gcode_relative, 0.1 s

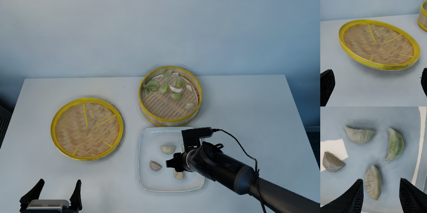R 238 -85 99, 21 9 -97, 9 -99 -8, 42. L 174 288 149, 93 -3 -36, -5 -100 -6, 99. Camera 88 -1 773, 46 -1 -89, -4 -100 0

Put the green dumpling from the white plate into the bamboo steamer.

T1 G91 G1 X8.8 Y-2.2 Z-0.5 A-1.8 B0.1 C-0.4 S42.0
